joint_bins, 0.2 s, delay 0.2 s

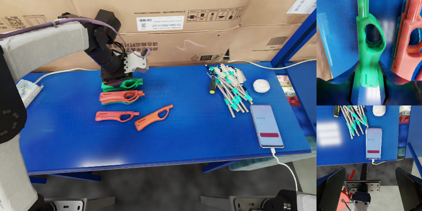R joints -11 85 111 -87 -5 -9, 274 -355 319, 50 -1 -87, -1 -100 1, 87. L joints -20 124 98 -52 15 65, 416 147 41, 9 -30 -95, -99 -8 -7, 28. Camera 58 5 557, 45 -1 -89, -1 -100 0

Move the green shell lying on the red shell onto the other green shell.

128 128 128 128 128 128 255 128 125 130 124 128 128 148
